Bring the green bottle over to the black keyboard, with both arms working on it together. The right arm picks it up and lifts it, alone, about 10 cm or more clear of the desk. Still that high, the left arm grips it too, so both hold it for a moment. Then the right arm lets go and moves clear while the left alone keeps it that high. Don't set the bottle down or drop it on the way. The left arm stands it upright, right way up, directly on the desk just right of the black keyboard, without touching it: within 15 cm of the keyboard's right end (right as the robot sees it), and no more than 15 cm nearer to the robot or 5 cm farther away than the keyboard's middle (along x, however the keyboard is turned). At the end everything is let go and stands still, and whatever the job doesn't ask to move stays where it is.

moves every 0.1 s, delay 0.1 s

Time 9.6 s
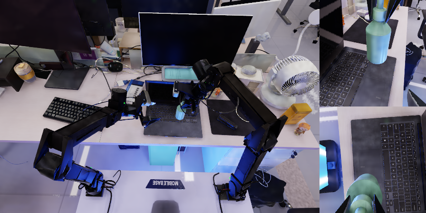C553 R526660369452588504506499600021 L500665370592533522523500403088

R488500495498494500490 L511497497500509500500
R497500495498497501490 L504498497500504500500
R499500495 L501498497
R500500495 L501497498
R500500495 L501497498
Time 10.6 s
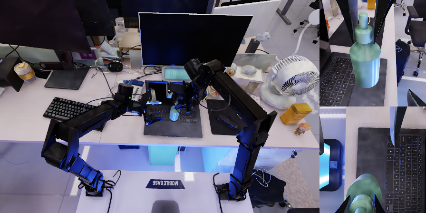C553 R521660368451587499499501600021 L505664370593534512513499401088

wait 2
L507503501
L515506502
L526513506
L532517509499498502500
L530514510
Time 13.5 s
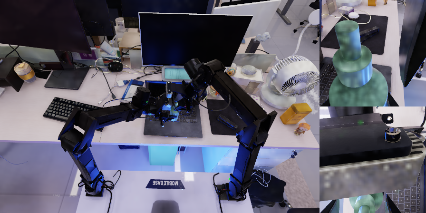C553 R520660368450587499498500600045 L521672372592536512513499401043

R502502499 L501495498
R502502499 L501495499
R515496500499503502509 L500496500
R529490500500505504509 L500497500
R550481499502512510520 L500497501
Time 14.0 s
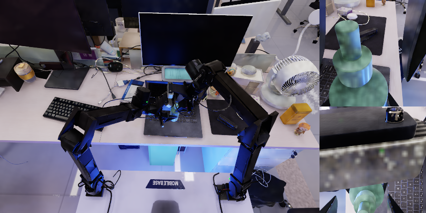C553 R524660368450587499501502600051 L521672372593536511512499401043

R562478495503517515516 L500498501
R562478495504521517521
R557482495505522516514
R540487495504516512512
R526490497503511509506
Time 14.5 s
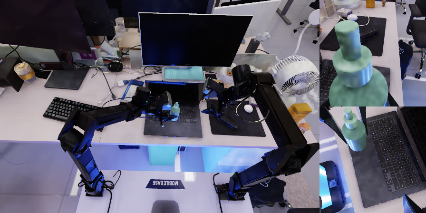C553 R552651365437574522533500594082 L521671372593535511512500401043

R511495500501504506500
R503498501501501503500
R498499500
hold
R498498500
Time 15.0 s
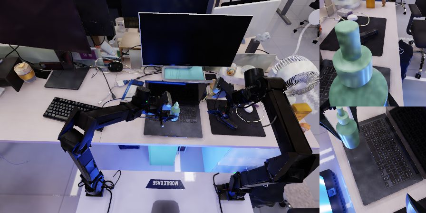C553 R557650364434570528540501592086 L521671372593535511512500401043

R498499500
hold
hold
hold
hold
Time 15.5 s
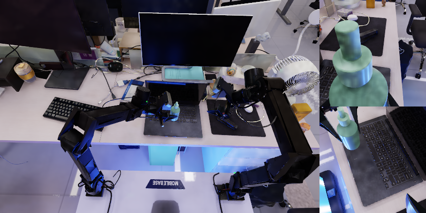C553 R557650364434569528540501592086 L521671372593535511512500401043

L486501501500495500490
L473501502500490500490
L453503505499482501490
L439505508499477501490
L432506509499474500490
L432506509499474500490
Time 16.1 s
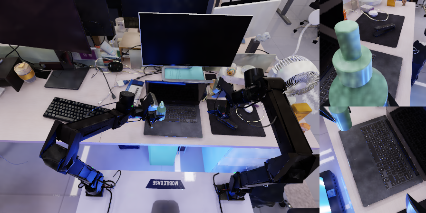C553 R557650364434569528540501592086 L501671373588534532534501406043

L432506508499474500490
L431506507499474500490
L431510507499473500490
L431514506498473500490
L434524506498472500490
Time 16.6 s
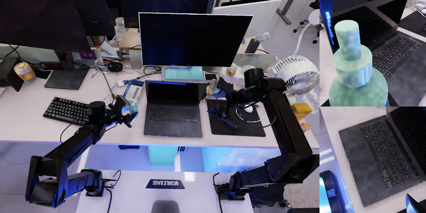C553 R557650364434569528540501592086 L467673375567533567570502429043

L437531506499470500490
L452544505499473500490
L464550505500476499490
L479547503501485499490
L489537504503492500490
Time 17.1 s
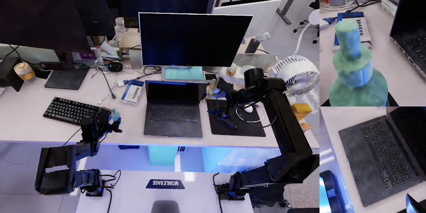C553 R557650364434569528540501592086 L445693376537536586592500461043

L495522504504497501490
L496513503503497501490
L497508501502498500490
L497508499
L498505499
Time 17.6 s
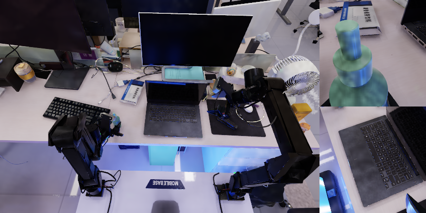C553 R557650364434569528540501592086 L443703377533534588593501464043

L499503498
L499503498
L499504498
L498504498
L498503498
L499502499
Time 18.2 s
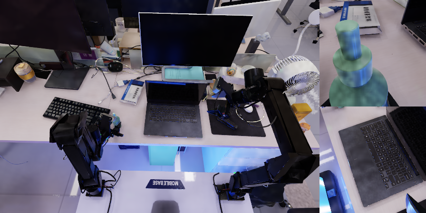C553 R557650364434569528540501592086 L443703377533533588594501465043

hold
hold
hold
hold
L500500500500500500521
L500500500500500500521
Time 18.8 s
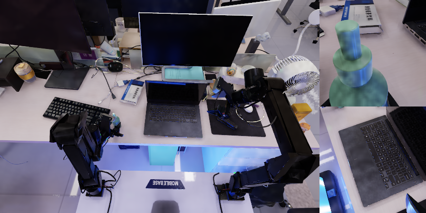C553 R557650364434569528540501592086 L443703377532534588594501465044

L498489495500498500517
L496478489500496500500
L493464480498491500508
L490459474496488499508
L489464471493486499517
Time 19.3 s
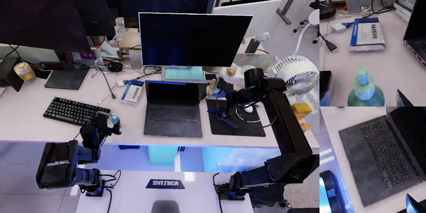C553 R557650364434569528540501592086 L441688373525527593596504473067

L490471472490486498513
L492481478491489499511
L493490484493492499506
L496498492495496499500
L499500497
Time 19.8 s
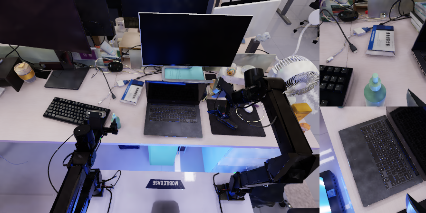C553 R557650364434569528540501592086 L437674363510532594599502489086

hold
hold
hold
hold
hold
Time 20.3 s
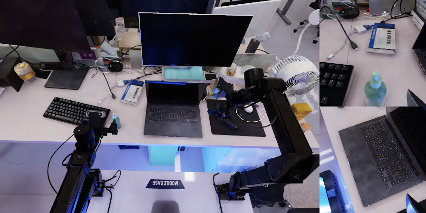C553 R557650364434569528540501592086 L437674363509533594599501490087

hold
hold
hold
hold
hold
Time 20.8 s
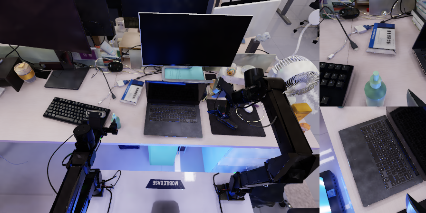C553 R557650364434569528540501592086 L437674363509534594599501490087

hold
hold
hold
hold
hold
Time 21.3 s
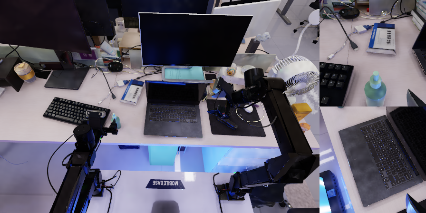C553 R557650364434569528540501592086 L437674363509534594599501490087

done
